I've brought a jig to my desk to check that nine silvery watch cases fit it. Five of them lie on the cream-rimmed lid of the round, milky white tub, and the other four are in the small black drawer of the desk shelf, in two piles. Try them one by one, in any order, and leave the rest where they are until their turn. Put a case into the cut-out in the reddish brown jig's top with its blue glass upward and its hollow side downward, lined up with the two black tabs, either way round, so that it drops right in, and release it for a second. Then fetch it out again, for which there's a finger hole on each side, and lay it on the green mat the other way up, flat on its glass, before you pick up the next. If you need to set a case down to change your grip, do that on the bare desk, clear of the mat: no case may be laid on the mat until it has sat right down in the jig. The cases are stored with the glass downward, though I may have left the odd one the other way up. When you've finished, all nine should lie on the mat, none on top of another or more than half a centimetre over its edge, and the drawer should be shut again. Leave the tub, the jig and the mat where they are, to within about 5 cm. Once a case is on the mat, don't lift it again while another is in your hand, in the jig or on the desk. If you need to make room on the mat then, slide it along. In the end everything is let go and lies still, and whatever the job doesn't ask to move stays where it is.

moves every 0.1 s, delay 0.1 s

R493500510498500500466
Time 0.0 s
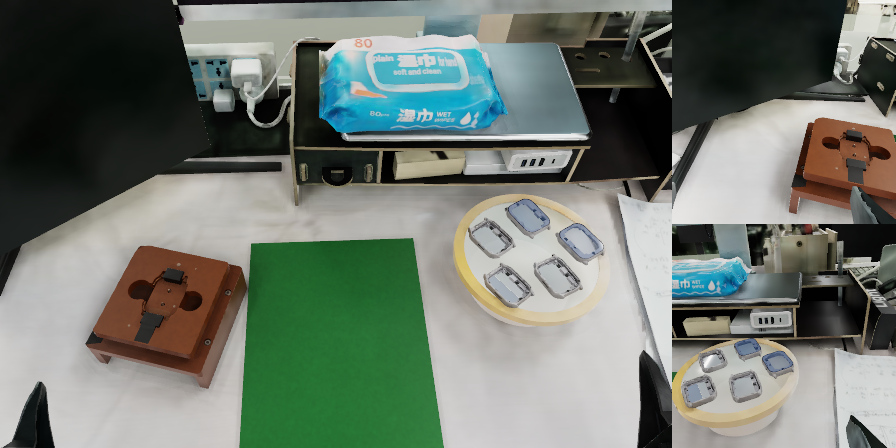C554 R575608305486509599599507513088 L430612296499514599600496502088

R486500520496501499466
R481495525499503499480
R478490525502504500500
R476492525502504500500
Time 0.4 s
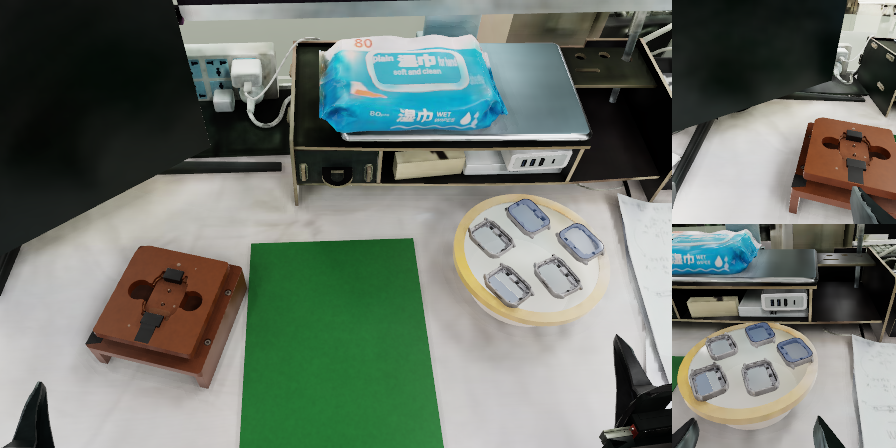C554 R568612312485519597599505514055 L430612296499514599600496502088

R475493524502504501500
R473496523502504501500
R473498523501503502500
R484496515502503502500
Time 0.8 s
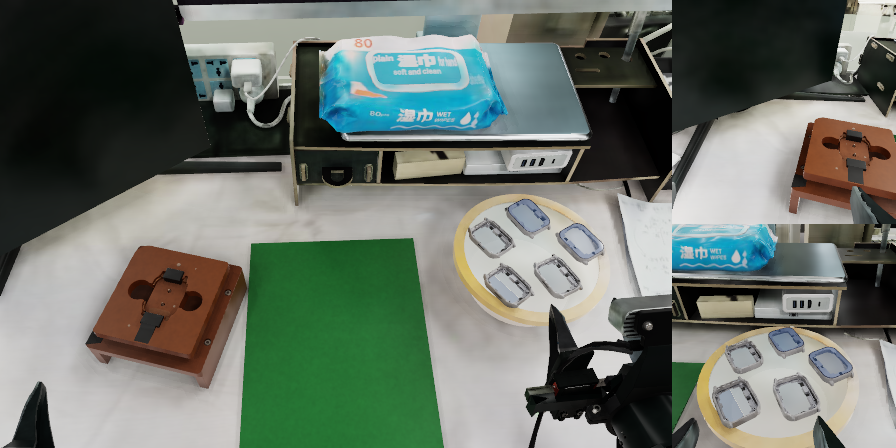C554 R556614320487522597599503513055 L430612296499514599600496502088

R483497514501503501500
R476501517499503501500
R471504520498502501500
R483501513
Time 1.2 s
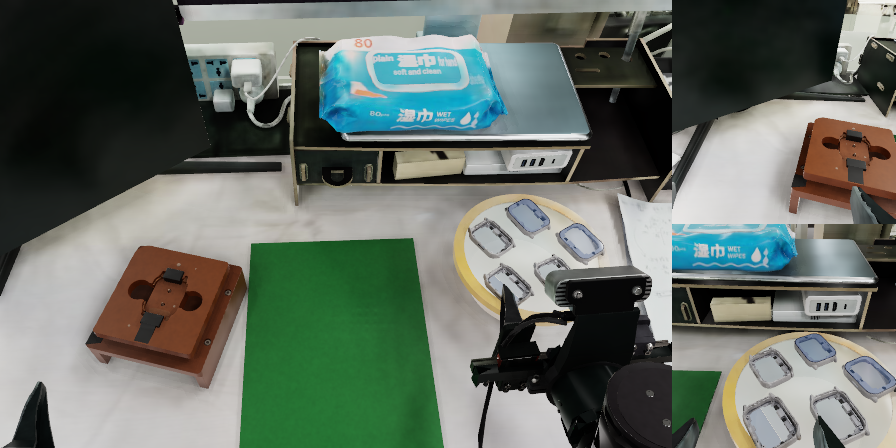C554 R547616326489525596599503511055 L430612296499514599600496502088

R483502513500502501500
R476504517499503500500
R470505519498502500500
R483503512
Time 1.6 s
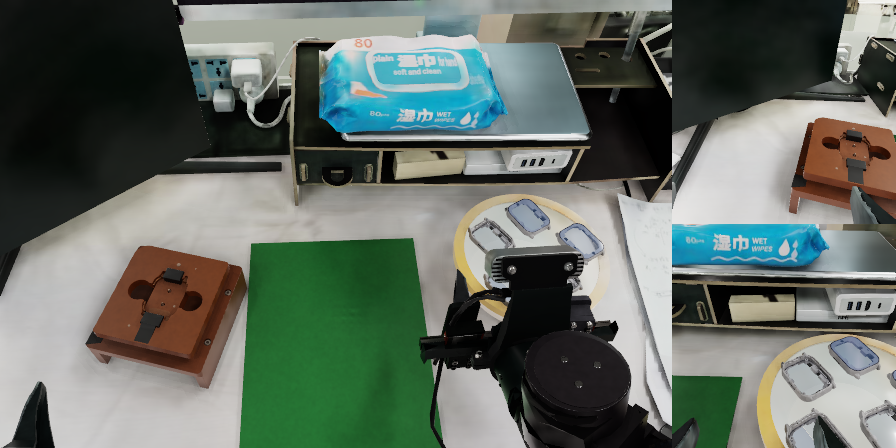C554 R537618331490527596599502510055 L430612296499514599600496502088

R483506511498502500500
R477507516497503499500
R471509518497502499500
R483506511498502499500
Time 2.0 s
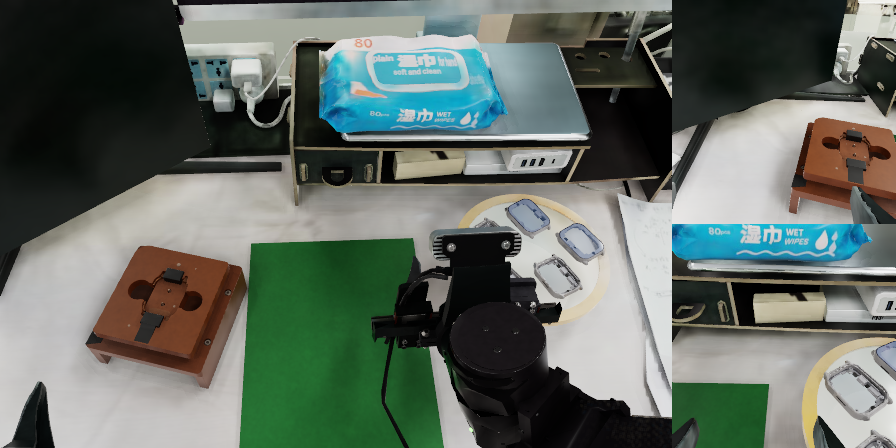C554 R527621337491530595600502509055 L430612296499514599600496502088

R483507511498502500500
R477507516497503500500
R471510518496502499500
R484506511498502499500
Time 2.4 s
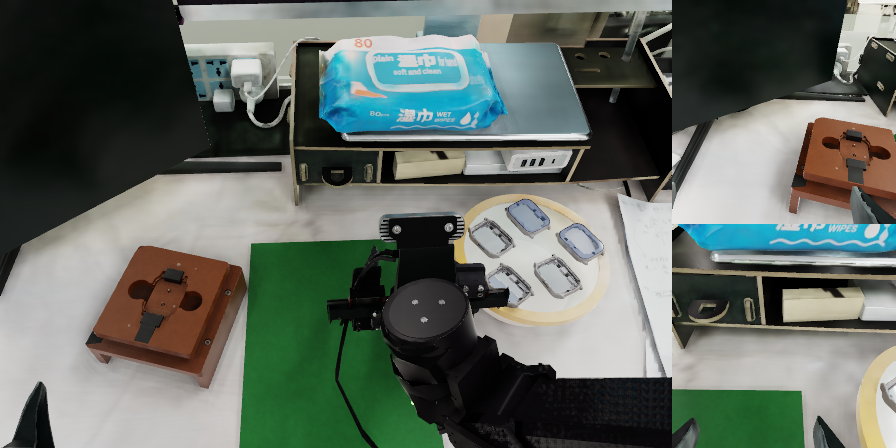C554 R517625342492534594600502508055 L430612296499514599600496502088

R485507511498502499500
R481507515498503499500
R478507514497502499500
R484506511498502499500
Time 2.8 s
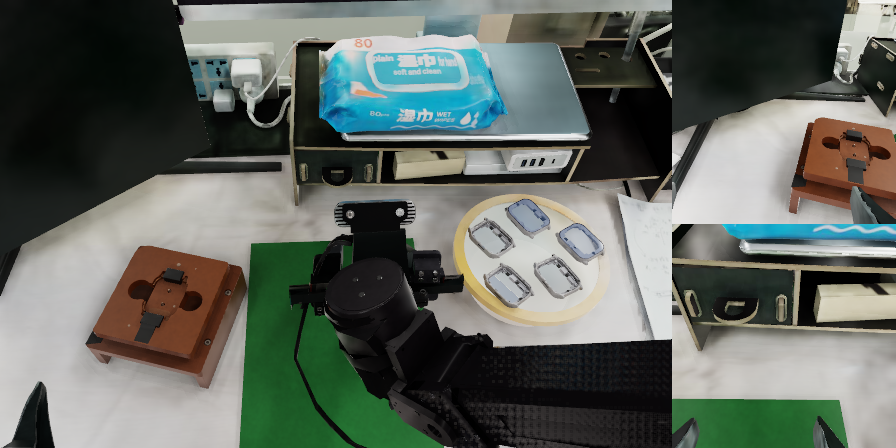C554 R509628347493537593600501507055 L430612296499514599600496502088

R491503507
R494503507499502499500
R494502508498502499500
R495502507
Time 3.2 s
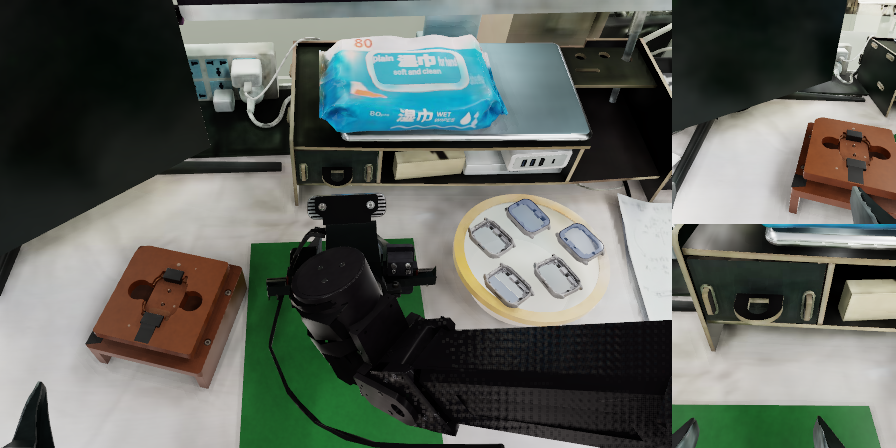C554 R504631350494539592600500506055 L430612296499514599600496502088

R497502505
R497502505499502500500
R496500506
R497500506
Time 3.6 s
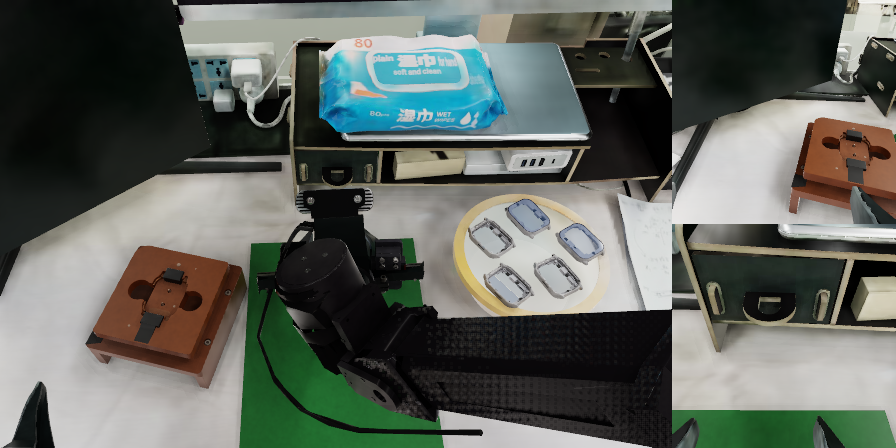C554 R501632352495541591600500506055 L430612296499514599600496502088

R497501505499502499500
R499500503
R502498501
R502497500
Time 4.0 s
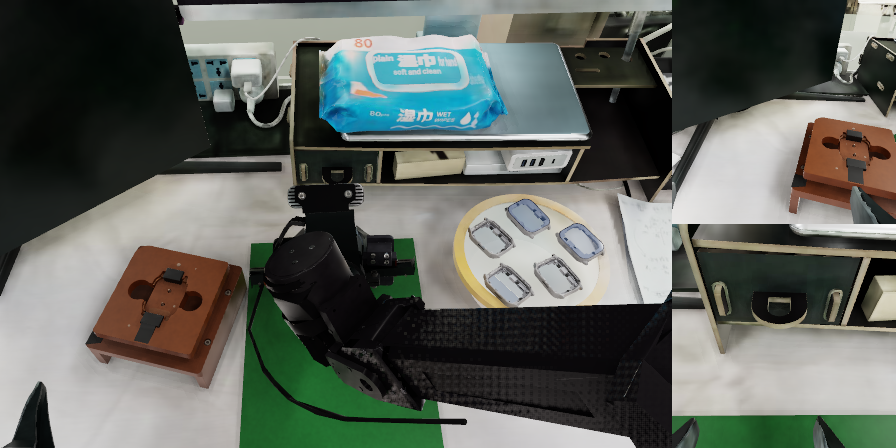C554 R500633354496543590600499505055 L430612296499514599600496502088

R502497501
R502497501
R502497501
R502497500
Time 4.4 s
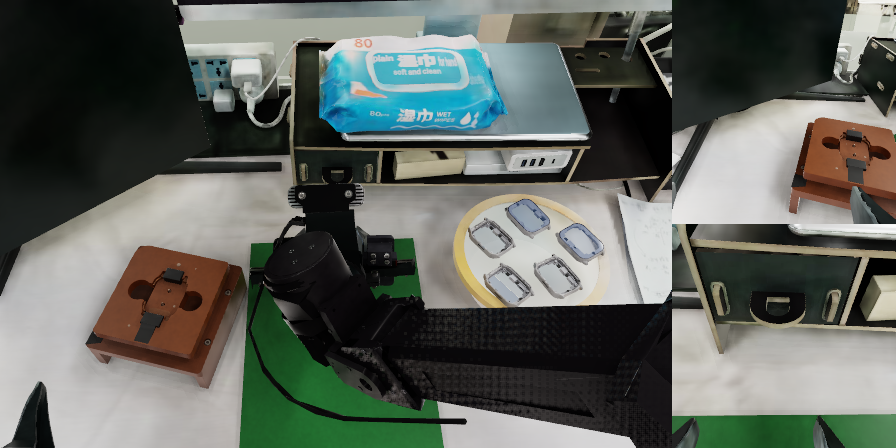C554 R500633354496543590600499505055 L430612296499514599600496502088

R501498500
hold
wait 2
R502497510498500500500
R504495521495500501500
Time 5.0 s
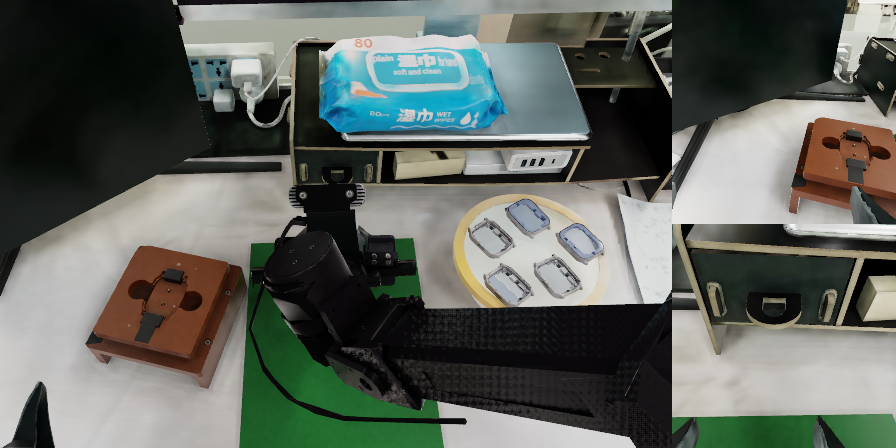C554 R500633354497542590600498504055 L430612296499514599600496502088

R505497529494499501500
R506503527493499499500
R503506521493499499500
R502504517495498499500
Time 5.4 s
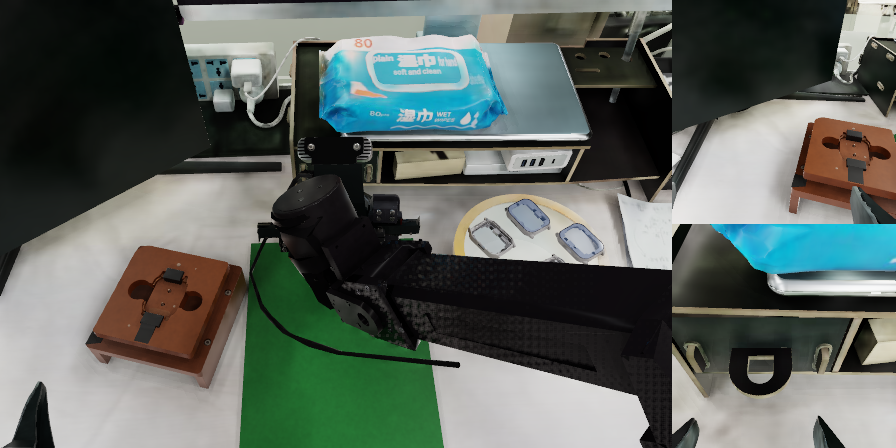C554 R502630365498547588600500502055 L430612296499514599600496502088

R500505509496498499500
R499505508497498499500
R499505509
R500505510
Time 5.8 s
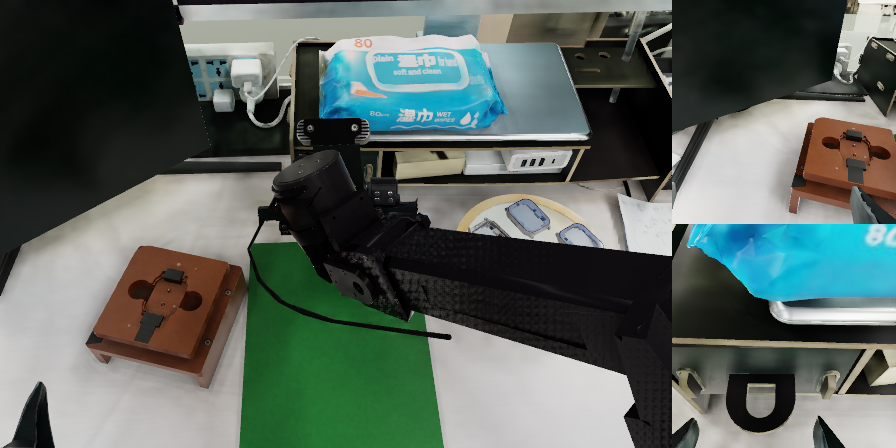C554 R501630369497550587600500503055 L430612296499514599600496502088

R500505509
R499504508
R499504507
R499504507
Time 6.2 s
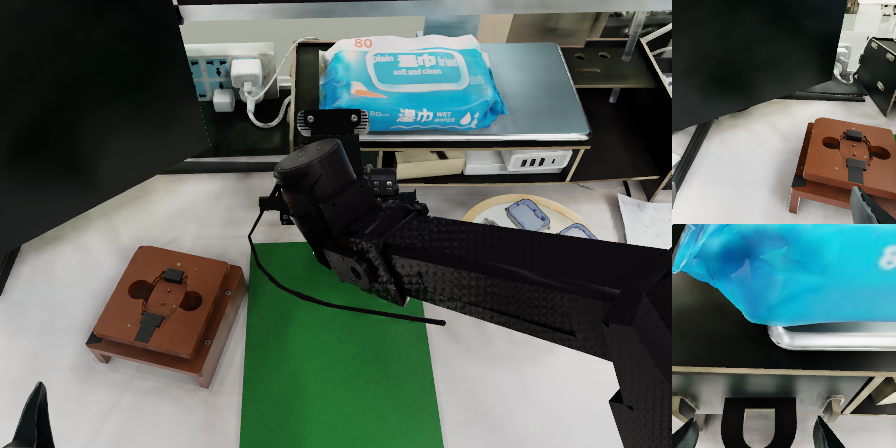C554 R501630372497550586600500503055 L430612296499514599600496502088

R500504506
R500504503
R499504501
R499504500499499500473
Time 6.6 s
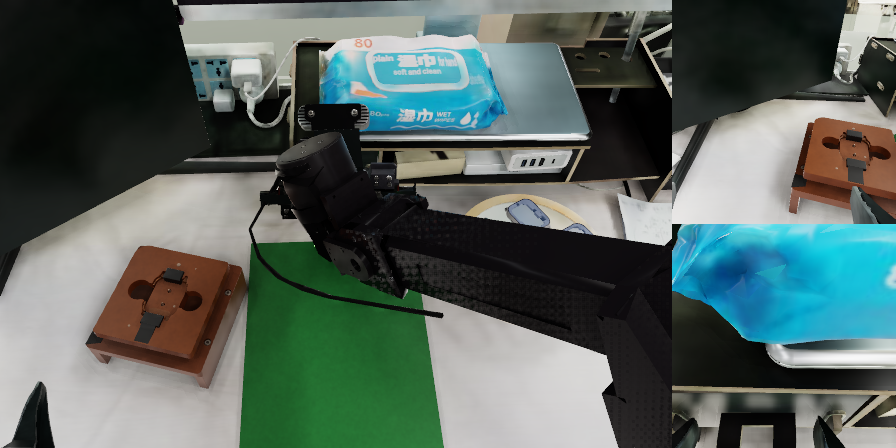C554 R502630374497550586600500503055 L430612296499514599600496502088

R499504500499499500473
R499504500499499499485
R499504500499499500492
R499503500499499500492
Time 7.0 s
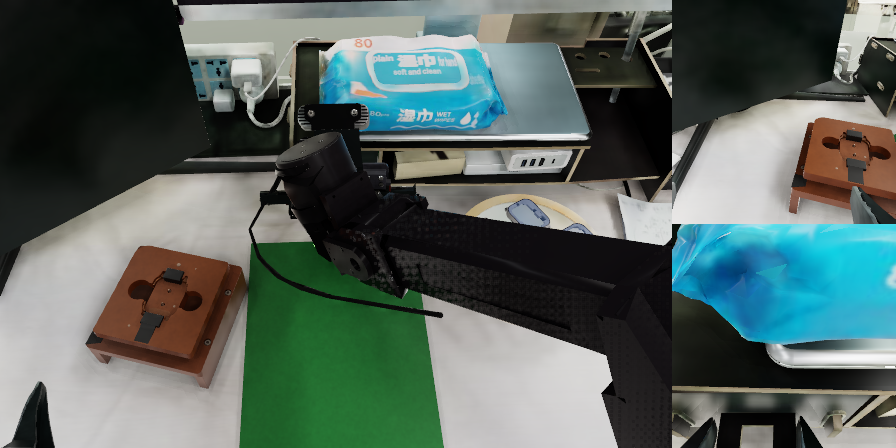C554 R502630374498551586600500503037 L430612296499514599600496502088

R499503500499499500492
R499503500
R499503500
R499503500
R499502500
R499502500
R499503500
R499503500
R499502500
R499502500
R499503500
R499503500
R499502500
R499502500
R499503491
R498503481
R500503468
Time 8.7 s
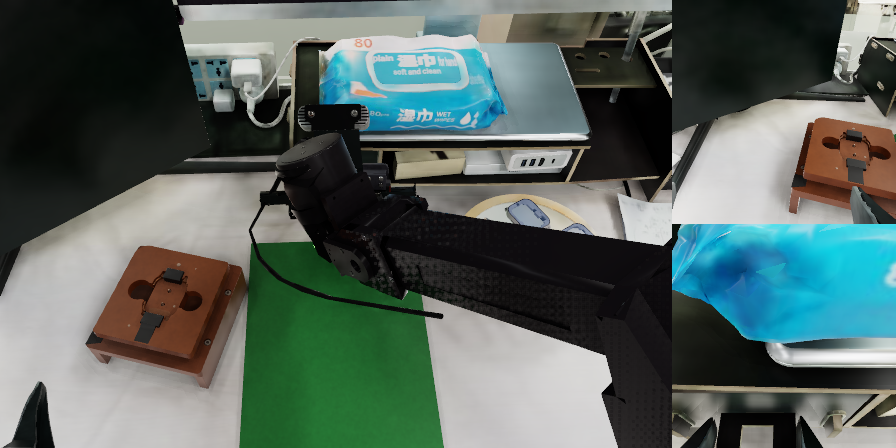C554 R502630373497550587600500503037 L430612296499514599600496502088

R501503460
R501503471
R502502473
R502502470
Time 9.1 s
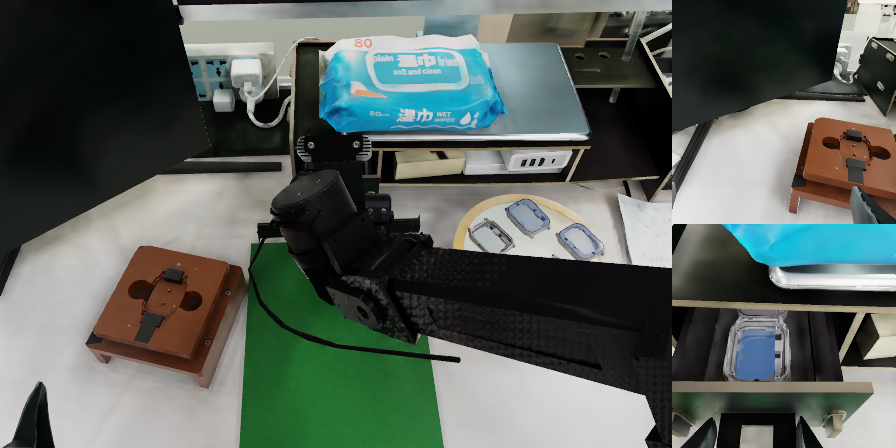C554 R502630362497550587600500503037 L430612296499514599600496502088

R502502470
R502502477
R502502480
R502502483
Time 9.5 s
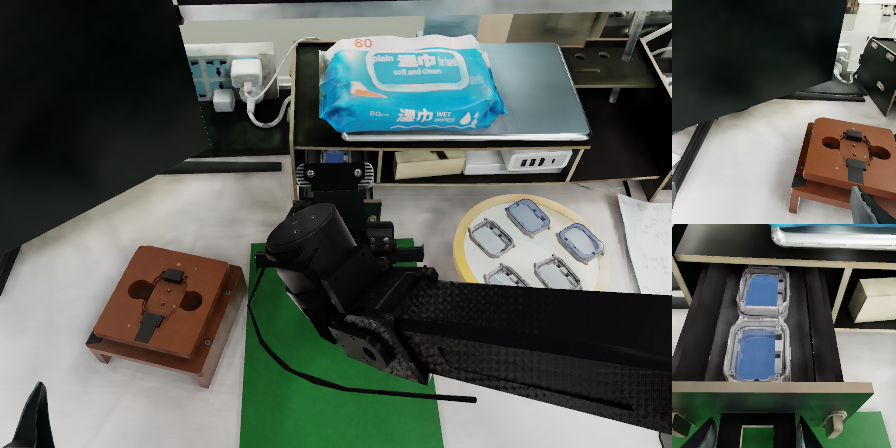C554 R502630353497550587600500503037 L430612296499514599600496502088

R502501485
R503501487
R503501488
R503501488
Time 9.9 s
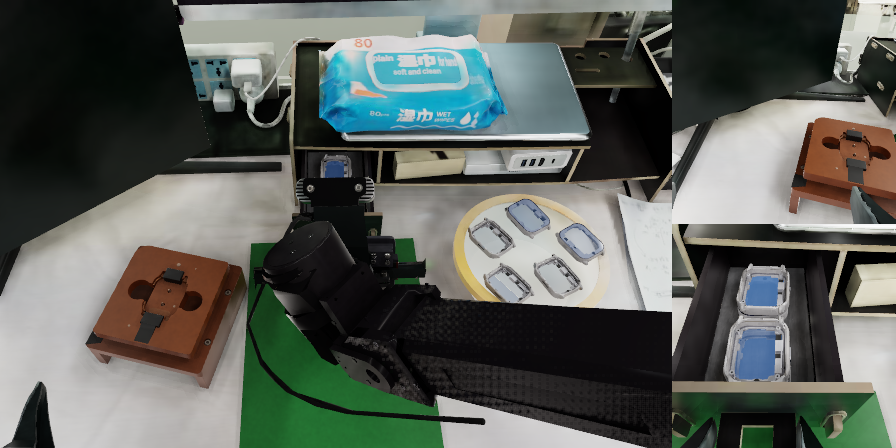C554 R502630349497550587600501503037 L430612296499514599600496502088

R502501488
R503501489
R503501493
R503501495
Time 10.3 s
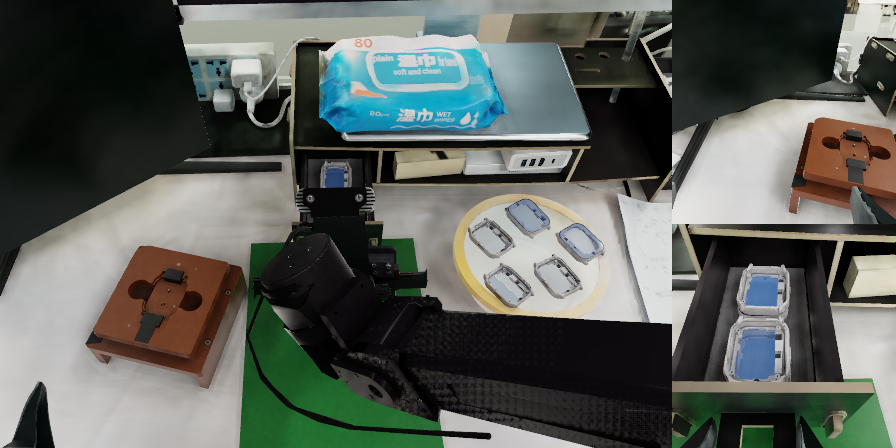C554 R502630346497550587600501503037 L430612296499514599600496502088

R503501496
R503501496
R503501496
R503501496
R502501497
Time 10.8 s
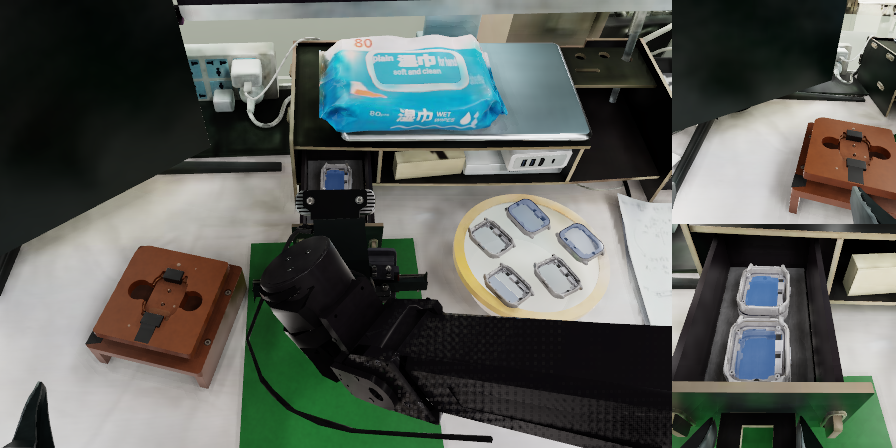C554 R502630346497550587600501503037 L430612296499514599600496502088

R501501498
hold
hold
hold
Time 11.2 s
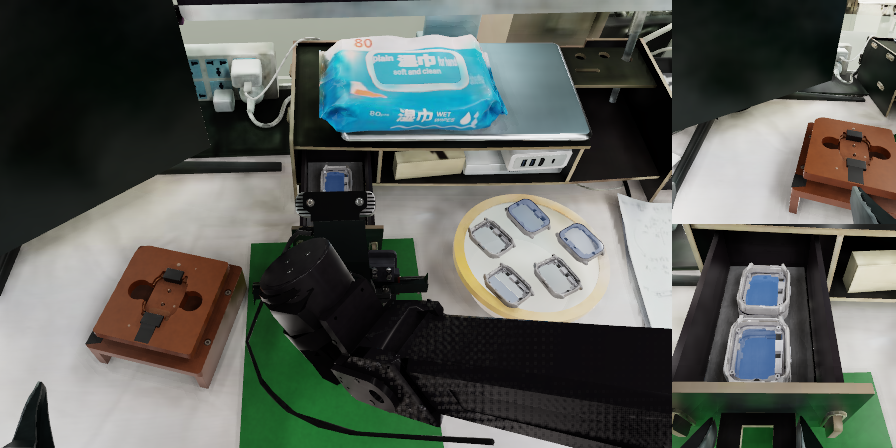C554 R502630345497551586600501504037 L430612296499514599600496502088

hold
R501501500500500499514
R501501500500500499512
R500498502501501500507
R498494504503501502500
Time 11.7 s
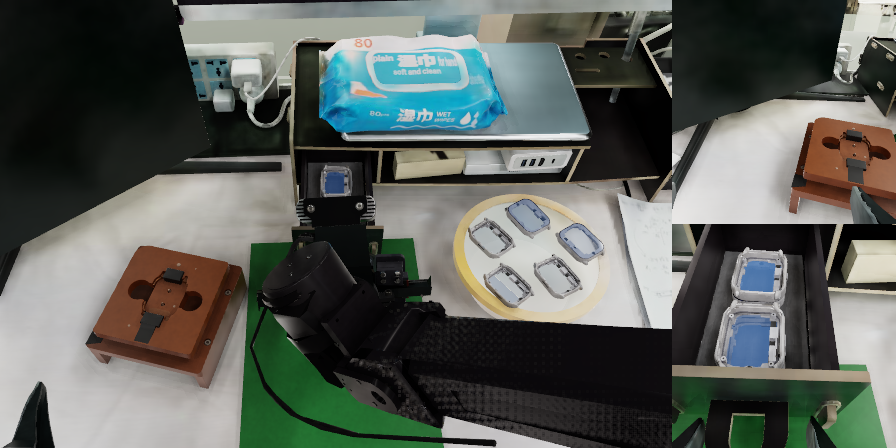C554 R503632344497553585600497505048 L430612296499514599600496502088

R498494503503501502500
R499496503
R500488499499501501495
R499479495496501501495
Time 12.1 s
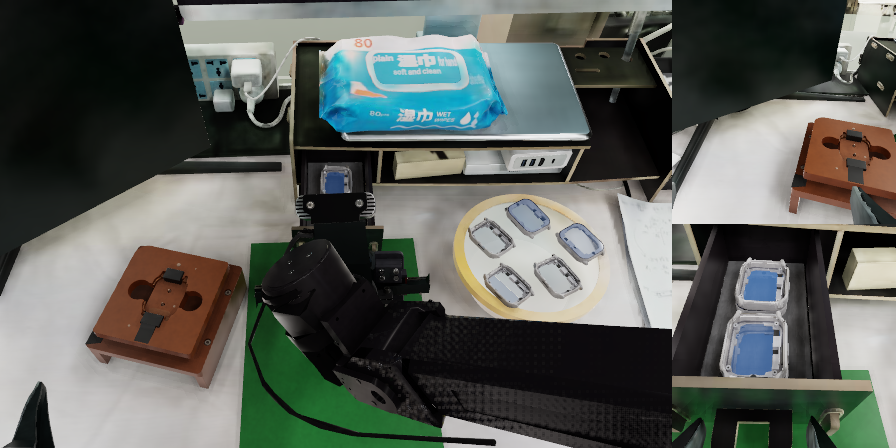C554 R502630345497552586600499504047 L430612296499514599600496502088

R500467499489500501500
R501461504483500501500
R503478511480500500500
R505497513480500499500
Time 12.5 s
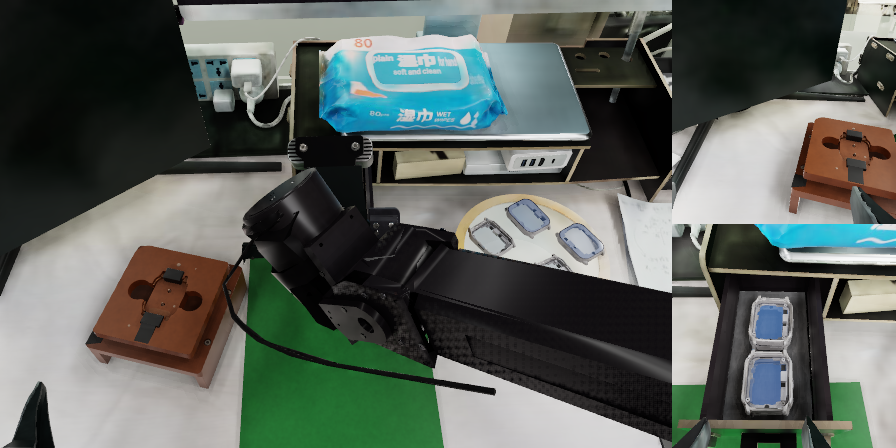C554 R501616347497561579600501504044 L430612296499514599600496502088

R503512507483499498500
R502513504484499498500
R500508506485499500500
R500508506486499500500
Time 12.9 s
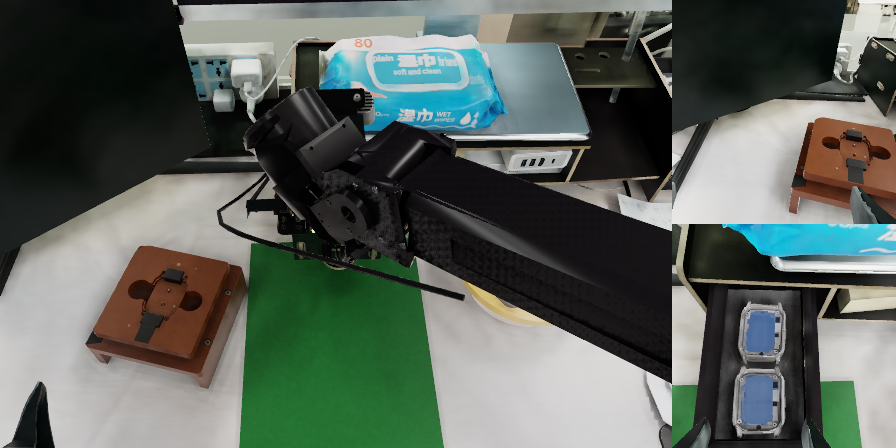C554 R502617353498575566600500503044 L430612296499514599600496502088

R503508502490500500500
R501507500492500500500
R499505501492500500500
R499506502491499500500
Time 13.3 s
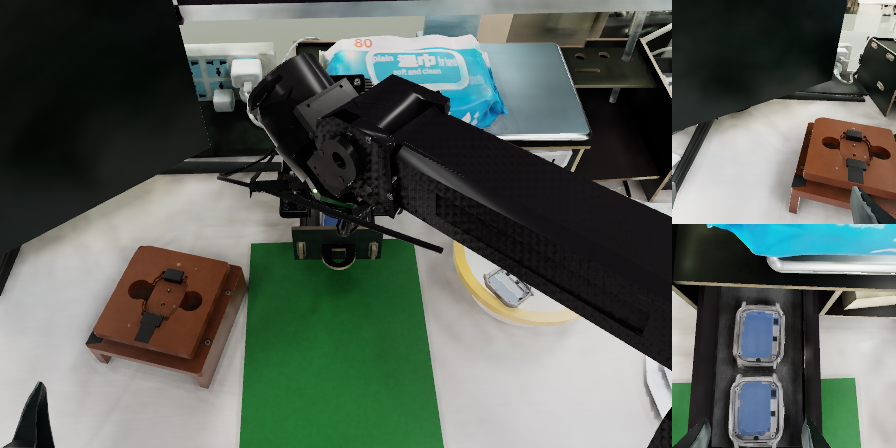C554 R502619355499582557600500503044 L430612296499514599600496502088

R501507502490499500500
R503507503490500500500
R502506500493500499500
R501505496496499499500
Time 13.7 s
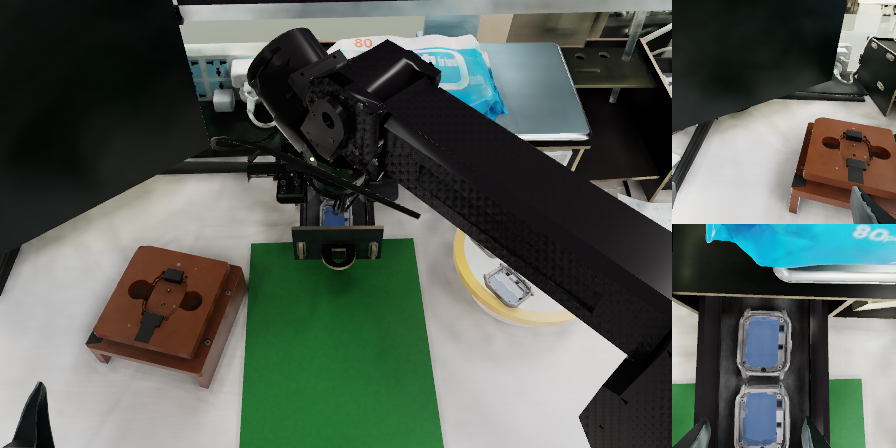C554 R502620358499587549600500502044 L430612296499514599600496502088

R500503496
R499502497
R499500497
R498499497
